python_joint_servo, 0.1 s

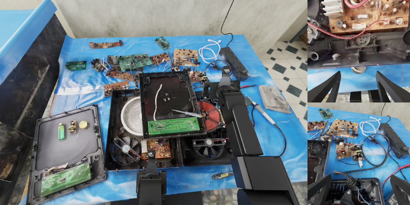R joints -6 9 1 -86 0 -1 34, 609 -271 165, 85 -10 -52, -3 -99 14, 99. L joints -13 -11 -66 100 5 65 -64, 231 30 49, 22 -1 -98, -2 -100 0, 59. Torso joints 33. Base. Camera 218 26 673, 50 -1 -87, 0 -100 0
right.servo_j([-0.099, 0.150, 0.012, -1.507, -0.006, -0.024, 0.593])
right.gripper.move(0.099)
left.servo_j([-0.220, -0.195, -1.143, 1.744, 0.091, 1.130, -1.118])
left.gripper.move(0.059)
torso.move(0.033)
base.move(0.000, 0.000, 0.000)

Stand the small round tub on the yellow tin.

left.servo_j([-0.220, -0.187, -1.137, 1.722, 0.103, 1.126, -1.105])
